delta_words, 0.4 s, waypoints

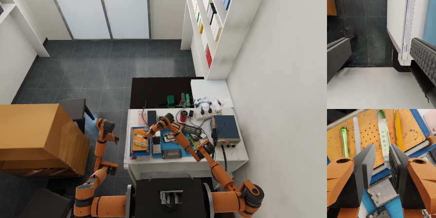R -119 1265 593, -39 90 18, 43 0 90, 18. L -370 1276 531, 0 100 1, 100 0 3, 72. Camera 1437, 1 83 55, 100 -2 0

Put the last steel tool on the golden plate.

R right 173 down 63 away 73 tipaway 3 cw 23 tipleft 3 close 1 L right 0 tipaway 0
